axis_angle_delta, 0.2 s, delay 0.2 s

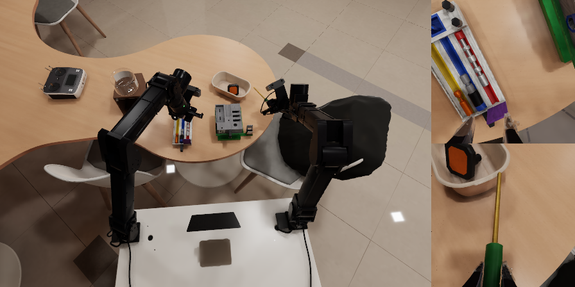R 486 -278 91, 69 36 -63, 43 -90 -4, 14. L 397 77 141, 14 -16 -98, -51 -86 7, 24. Camera -139 -7 927, 47 -2 -88, -7 -100 -1

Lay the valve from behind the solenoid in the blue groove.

right position: -1.4 0.0 1.6; rotation: 0.05 -0.21 0.98 17.7; gripper: 0.0
left position: 0.6 -2.8 2.1; rotation: -0.19 -0.15 -0.97 19.2; gripper: 2.2
